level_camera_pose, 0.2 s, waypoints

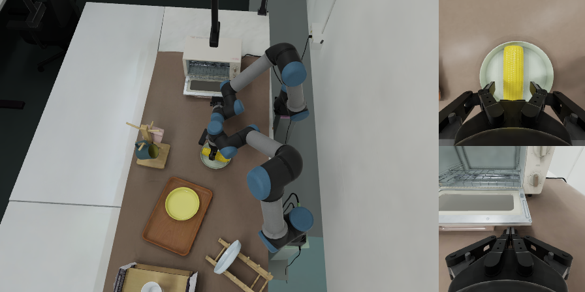R 18 1637 1150, 8 54 84, 100 -1 -9, 2. L -12 1597 760, 1 100 0, 37 0 93, 72. Camera 1663, 0 89 45, 100 -1 0
R505909537508554584600499491002 L497899440501600500537500593072

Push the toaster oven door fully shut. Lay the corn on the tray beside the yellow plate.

R505906539508554584600500491000 L497909441501600499538500593072
